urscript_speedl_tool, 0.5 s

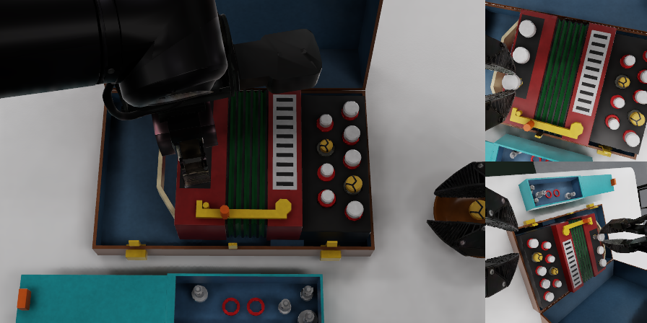R 195 707 218, -69 69 24, 32 0 95, 29. L -65 755 292, 0 100 0, 21 0 -98, 22. Camera 861, -1 93 36, 100 1 0

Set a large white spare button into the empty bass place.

speedl(in_tool([0.000, 0.000, 0.000, 0.00, 0.00, 0.00]), a=5) # right
rq_move(174) # right
speedl(in_tool([-0.001, 0.005, 0.007, 0.00, 0.00, 0.00]), a=5) # left
rq_move(226) # left
